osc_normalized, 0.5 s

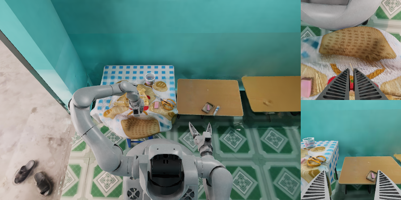R 343 -258 343, 93 -1 -36, -2 -100 -2, 119. L 467 162 269, 10 -5 -99, -9 99 -6, 10. Camera -154 41 1502, 51 3 -86, 2 -100 -2

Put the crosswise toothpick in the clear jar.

[0.000, 0.000, 0.000, 0.000, 0.000, 0.000, -0.99, -0.098, -0.052, -0.036, -0.045, 0.024, 0.505, 0.85]
